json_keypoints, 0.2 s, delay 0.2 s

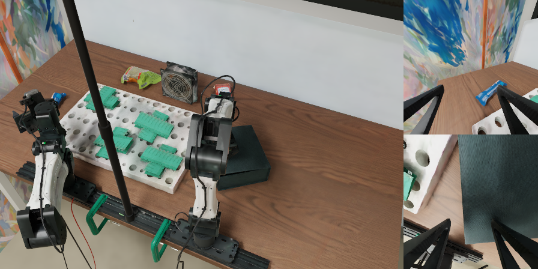R 254 -189 106, 0 1 -100, 62 -78 -1, 70. L 121 445 207, 36 93 -6, 93 -36 -6, 90. Camera -445 -429 1050, 61 26 -75, 40 -92 1
{"right": {"points": [254.0, -190.6, 226.3, 226.0, -153.7, 106.8, 281.7, -224.1, 105.8]}, "left": {"points": [78.2, 332.9, 214.8, 172.6, 424.7, 203.7, 69.8, 464.7, 210.7]}}

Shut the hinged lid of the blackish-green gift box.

{"right": {"points": [247.1, -188.8, 222.0, 217.9, -153.4, 102.4, 272.8, -224.2, 101.6]}, "left": {"points": [78.1, 332.9, 214.7, 172.7, 424.6, 203.8, 69.7, 464.8, 210.6]}}
